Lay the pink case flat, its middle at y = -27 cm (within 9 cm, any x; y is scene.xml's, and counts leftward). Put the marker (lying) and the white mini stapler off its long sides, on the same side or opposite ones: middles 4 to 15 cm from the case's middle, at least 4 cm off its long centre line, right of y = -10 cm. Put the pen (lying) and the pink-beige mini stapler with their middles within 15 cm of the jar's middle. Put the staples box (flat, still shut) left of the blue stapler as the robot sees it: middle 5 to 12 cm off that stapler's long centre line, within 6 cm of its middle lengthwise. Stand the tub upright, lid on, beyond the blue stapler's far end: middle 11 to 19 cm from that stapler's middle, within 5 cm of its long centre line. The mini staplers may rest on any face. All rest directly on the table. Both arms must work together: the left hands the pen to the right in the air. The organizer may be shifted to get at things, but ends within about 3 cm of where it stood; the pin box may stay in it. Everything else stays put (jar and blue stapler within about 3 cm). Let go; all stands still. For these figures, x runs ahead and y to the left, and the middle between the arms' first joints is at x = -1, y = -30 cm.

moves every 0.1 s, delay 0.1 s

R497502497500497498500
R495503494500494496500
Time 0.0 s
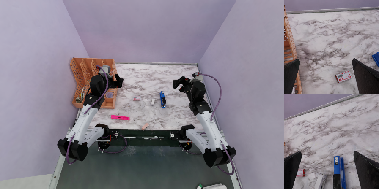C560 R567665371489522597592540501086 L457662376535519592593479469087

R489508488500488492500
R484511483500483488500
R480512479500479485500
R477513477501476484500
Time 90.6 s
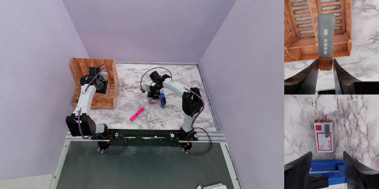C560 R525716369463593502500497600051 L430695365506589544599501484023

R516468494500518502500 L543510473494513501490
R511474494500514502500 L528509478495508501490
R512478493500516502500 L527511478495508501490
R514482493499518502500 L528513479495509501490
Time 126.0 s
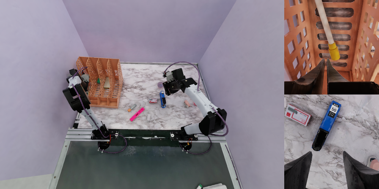C560 R552693368475585547588499548051 L378726383494595532599508493006

L508491503503499494512
L509492502502499493507
L509492502502499493509
L509493502501500493505
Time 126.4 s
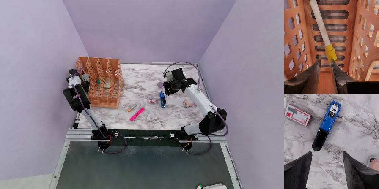C560 R552693368475585547588499548051 L379726384497594533600506493018

L508493502501500494500
L507493502501500494500
L506492502501500495500
L506492502501500495500
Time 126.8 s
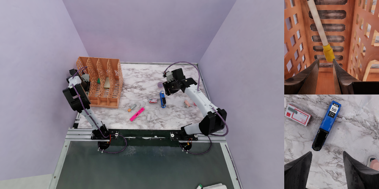C560 R552693368475585547588499548051 L380726384499594533600504493022

L505492502501500496500
L505493502501500496500
L505492502501499496500
L505492502501499496500
L505492502501499496500
L504492502501500496500
L504492502501500496500
L504493502501500496500
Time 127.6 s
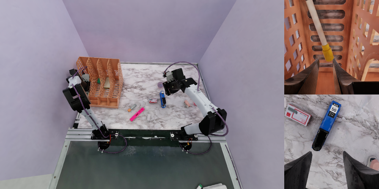C560 R552693368475585547588499548051 L381726384500594533600503493022

L503494502501500497500
L502495502
L502495502
L502495502
L502495502
L502495502
L502495502
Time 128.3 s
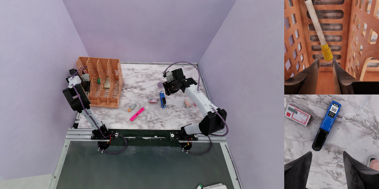C560 R552693368475585547588499548051 L381726384501594533600502493022

L502495502
L501497501
hold
hold
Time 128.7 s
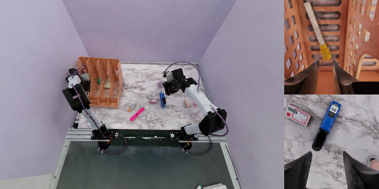C560 R552693368475585547588499548051 L382724384503594534600500492022

hold
L498503499
L498505499
L497509498
L497513498
L497514498
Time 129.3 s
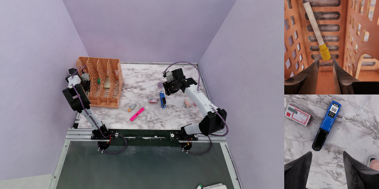C560 R552693368475585547588499548051 L382724385503594534600499492022

L497517498
L496519497
L496519497
L496518497
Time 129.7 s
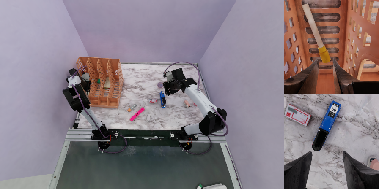C560 R552693368475585547588499548051 L382726385504594534600499492022

L496518497
L496515497
L496513497
L497512497
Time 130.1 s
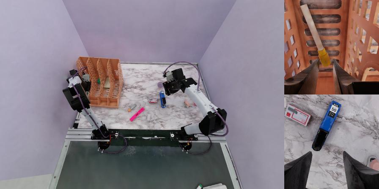C560 R552693368475585547588499548051 L382728385504594534600499492022

L497511496
L497511496
L497511496
L497511496
L497511496
L497511496
L497510496
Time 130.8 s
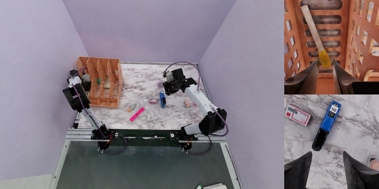C560 R552693368475585547588499548051 L382729385504594535600499492022

L497506497
L497502498
L497499499
L497499499
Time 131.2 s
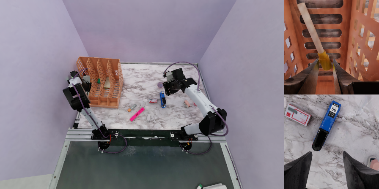C560 R552693368475585547588499548051 L382731384504594534600499492022

L497499499
L497499499
L497499499
L497499499
L498499499
L498498499
L498499499
L498499499
R495499501499502502500 L498499499500499501493
R490498502498504505500 L498499499500499501493
R479496505495509509500 L498499499500499501488
R469494508493514513500 L499498499500499501490
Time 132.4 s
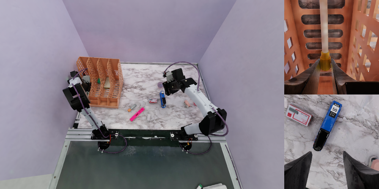C560 R552693368475585547588500547051 L382732384504594534600499492016

R460492511491517517500 L499498499500499501491
R457492510490519519500 L499498499500499501495
R456490510489520520500 L499498499500499501495
R455489512490521521500 L499498499500499501494
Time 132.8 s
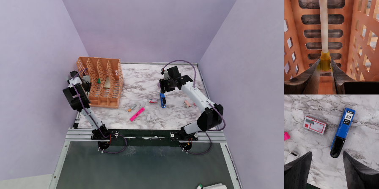C560 R542692371471585544593514534051 L382732384504594534600499492015

R454488512490521521500 L499498499
R454489512490521522500 L499498499
R454488513490521522500 L499494499
R453488514490521522500 L499489499
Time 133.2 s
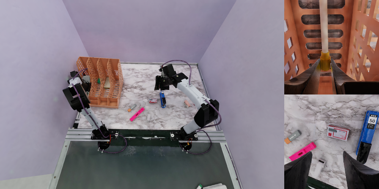C560 R529690374464583543593534511051 L382732384503594534600499492015

R453487514490521522500 L500479499
R452486514490521522500 L500468499
R453486514490521522500 L501455500
R454485515490520521500 L501442502
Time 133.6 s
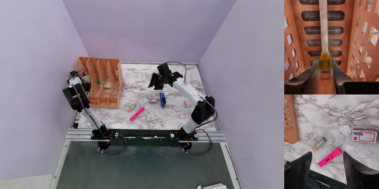C560 R518689376459581543587548493051 L381730383503595532600499493015

R462487514492517518500 L501434502504500501490
R470489512494514515500 L502432498504500501490
R479491510496510511500 L504445495503499500490
R486492508498506508500 L504448491504499500490
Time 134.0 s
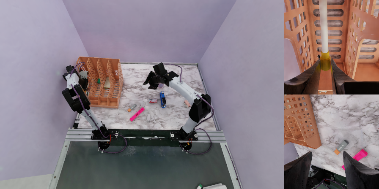C560 R509687378455578544577559476051 L380715385501594535600502493015

R490494508499504505500 L503449488505498501490
R492495507500502504500 L502446488507498501490
R493496506500501503500 L510442487509498502490
R494497506 L518443485509499502490
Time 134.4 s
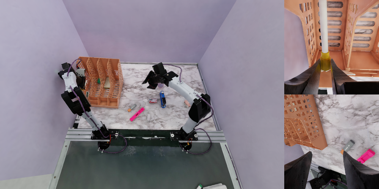C560 R508686379454577544574561472051 L380705381498593537600504495015

R493497505 L525451484507500500490
R494497505 L534462482504500498490
R494497505 L542473482501501496490
R494496505 L548481481499501494490
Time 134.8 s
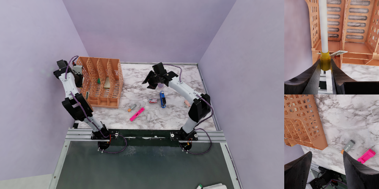C560 R508686379454577544574561472051 L384690375494589544600508498015

R494496505 L554488486498503491490
R494496505 L556493490497503490490
R494497505 L557497495497504488490
R494497505 L544499497497503489490
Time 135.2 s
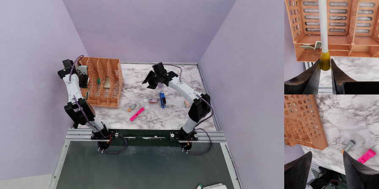C560 R508686379454576545574561472051 L397688372499590543600503494015

R495498504 L544499497497502489490
R495498503 L547498498498503488490
R496497503 L556499498498504486490
R496497503 L548496498499504488490
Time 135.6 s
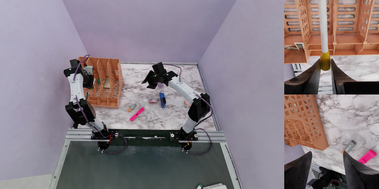C560 R507686380454576545574561471051 L407690372507592539600496492015

R496498503 L548495498499503487490
R496497503 L549495498498503487490
R496498503 L556497498497504485490
R496497503 L548496497498504487490
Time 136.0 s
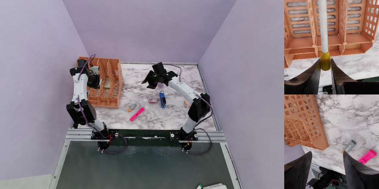C560 R507686380453576545574561471051 L419690373515592537599488488015

R496497503 L548496496498504486490
R496497503 L549497496497503486490
R496497503 L556496497497504485490
R496498503 L548495499498504487490
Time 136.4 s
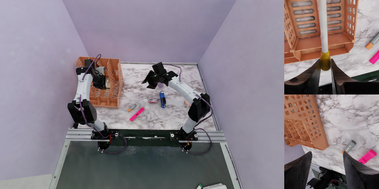C560 R507686380453576545574561471051 L431692372524591533597479485015

R496498503 L548495500499504487490
R497499502 L548496501498503486490
R498499501 L554497502498504485490
R498499501 L546496502498504487490
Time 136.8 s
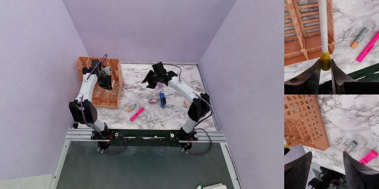C560 R507685380453576545573562472051 L443692371533590529594471482015

R498499501 L547498503498504487490
R498499501 L548500503497504486490
R498499501 L556501504496504485490
R498499501 L547500503496504487490
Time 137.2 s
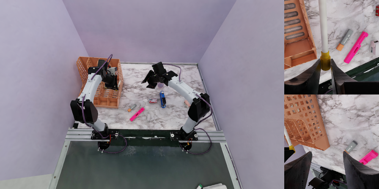C560 R507685380453576545573562472051 L454692371541587527591464479015

L548499503496504486490
L548498503497504486490
L555498503497505485490
L548498501497505487490
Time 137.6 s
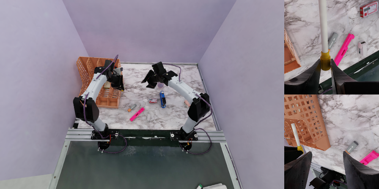C560 R506685381452576545573563472051 L466693372549584523587456478015

L548498501496505486490
L544498501496504487490
L545498501496504487490
L543498500497504488490
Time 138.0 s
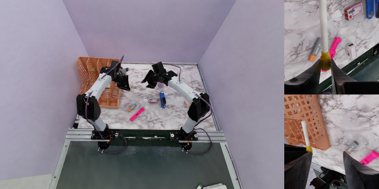C560 R506685381452575545573563472051 L477694372556580519582448476015

L538496500497504489490
L532496500497504490490
L528496500497504491490
L526495500498504491490
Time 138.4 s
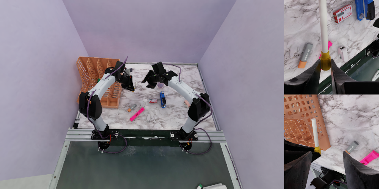C560 R506685381452575545573563472051 L485695372561578516579443476015

L525493499499504492490
L524492499499504492490
L523493499499504492490
L523494499498504492490
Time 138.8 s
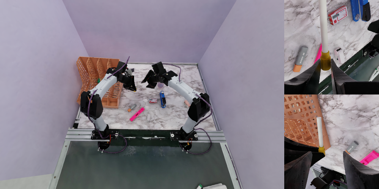C560 R506685381452575545573563472051 L488696372563576515577441476015

L520494499498503493490
L517493499499503494490
L515492498499503494490
L513492498499504494490
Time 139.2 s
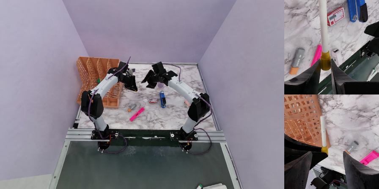C560 R506685381452575545573563472051 L490696372564575515576439476015

L513493498499504495490
L513493498499504495490
L512493498500504495490
L512492498500504495490
L512492498500504495490
L512492498500504495490
L512492498500504495490
L512492498500504495490
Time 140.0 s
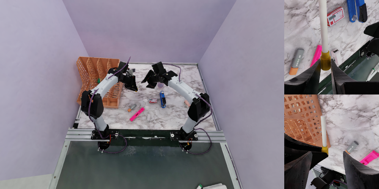C560 R506685381452575545573563472051 L490696372565575514576439476015

L511493499500503495490
L509493500500502496490
L505494502
L503494503
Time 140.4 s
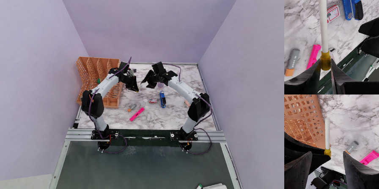C560 R506685381452575545573563472051 L493695371568573511573436475015

L503494503
L502495503
L502495503
L502495503
L502495503
L502495503
L502495503
L502495503
L502496503
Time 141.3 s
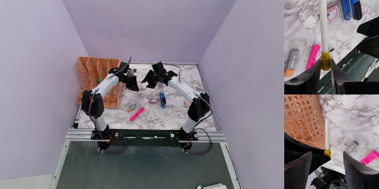C560 R506685381452575545573563472051 L493695371568572511572436475015

L501497501
hold
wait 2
R496505504500500500494
R492509509500500500494
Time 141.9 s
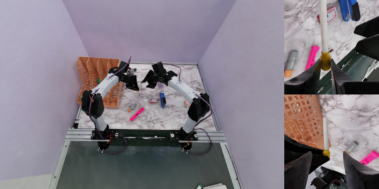C560 R506685381452576545573563472050 L493694372569572512572435475015

R489513512500500500492
R488513513
R489509511
R490505510
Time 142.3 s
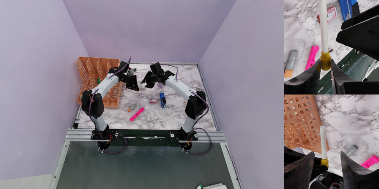C560 R504690383453577543574561471042 L493694372569572512572435475015

R491502509502500502500
R492502508
R494502507
R494502506
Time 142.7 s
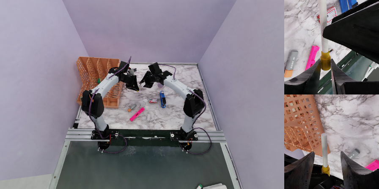C560 R501693386453577543573562471042 L493694372569572512572435475015

R494502505
R494502505
R496500504
R497499503
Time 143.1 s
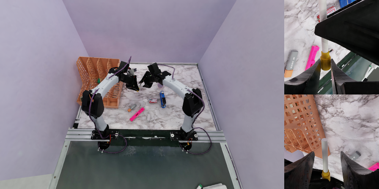C560 R500694387452576543573562471042 L493694372569572512572435475015

R498497502502500501493
R498496502502500501493
R499497502501500501486
R499498501501500501486
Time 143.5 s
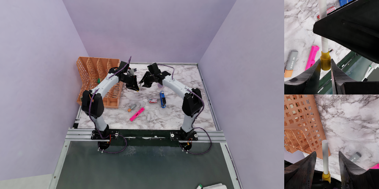C560 R500694387452576544573562472035 L493694372569572512572435475015

R499498501501500501486
R499498501501500500486
R499498501501500500487
R500498500501500500489
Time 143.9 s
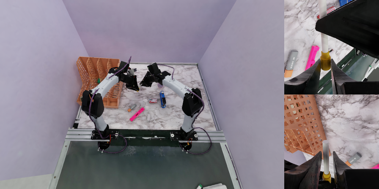C560 R500694387452576544573563472015 L493694372569572512572435475015

R500499500500500500492
R500499500500500500494
R500499500500500500494
R500499500501500500495
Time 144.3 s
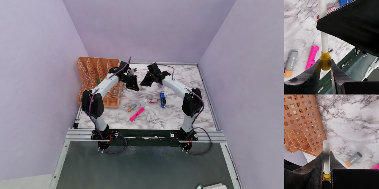C560 R500694387452576544573563472008 L493694372569572512572435475015

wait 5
L500500500500500501521
L500500500500500501521
L500500500500500501518
hold
L499502500
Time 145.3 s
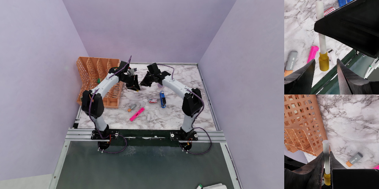C560 R499694387451575544572563472008 L494694372569572512572435474035

L499502500
L499502500
L499503499
L499503499
L492497498
L486490497
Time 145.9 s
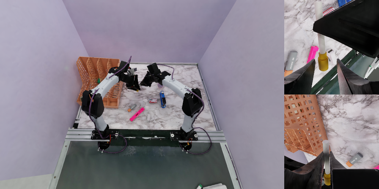C560 R499694387451575544572563472008 L494693372569572512572435474035

R507493496 L475482497500499503500
R512487491 L467476497502499505500
R525483489499499498493 L466484502503497510500
R538480487499499495493 L471494504504496515500
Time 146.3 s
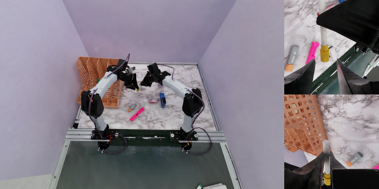C560 R500693387451575544572563473008 L490689372567573512573437476035

R540483490498499494493 L478503502504496516500
R545495494497498492493 L481509505504496517493
R545506496495497490493 L481513508504495518493
R548512498495496488493 L483513510505495519494
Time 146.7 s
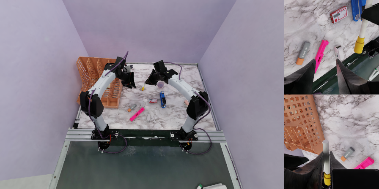C560 R511687386455576546575561473008 L484688374558580517581446477031

R538510497495496491493 L486512509504496516500
R537508496496495491493 L486515510503496516500
R538506497496494491493 L485517511503495517500
R544507499496494490493 L484517513503494519500
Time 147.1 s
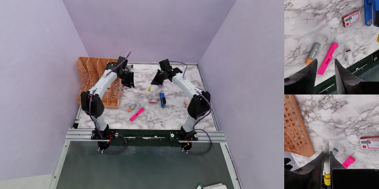C560 R524691387462582542581552472008 L482691377545586523589460478028

R537504499497496492493 L486514510503495516500
R536503500497496492493 L485514511503494516493
R536503500497495491493 L484514511503493516493
R543504502497495490493 L483515513504493518495
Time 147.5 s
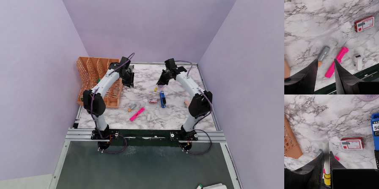C560 R534693388467586539585545472008 L480693379535590527593471478024

R536503503497496492493 L486513510503494515500
R537506503497496491493 L485513511503493516500
R538509503496495490493 L484512512504493517500
R544512504495495488493 L483513514504492519500
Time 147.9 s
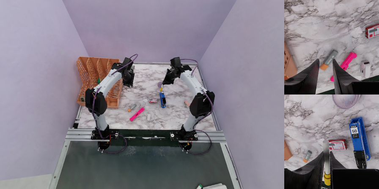C560 R545693389472588538588539474008 L479696381523592531597482481021

R538511504495497490493 L485511510503493516500
R539511503495497490493 L483511510503493516493
R539511502494496490493 L482511511504492517493
R546511504494496489493 L481511513505492519494
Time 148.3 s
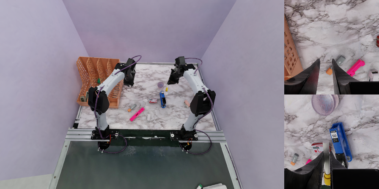C560 R557696391479591536592531475008 L477699384510593534599495484017

R538510503495497490493 L484510511504493516500
R539511502494496490493 L483511510504493517500
R539510501494496489493 L481510511504492518500
R546511504494496489493 L480510513505492519500
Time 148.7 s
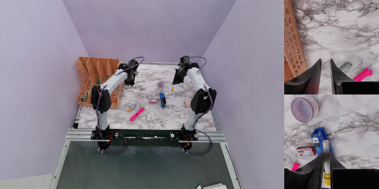C560 R568698392486593534594523476008 L476703387498593537599507488014

R540510502495497491493 L482508510504493516500
R541511501494497490493 L481509509504493517495
R540510501494496490493 L480507510505492518495
R545510503494496489493 L480508512505492520500
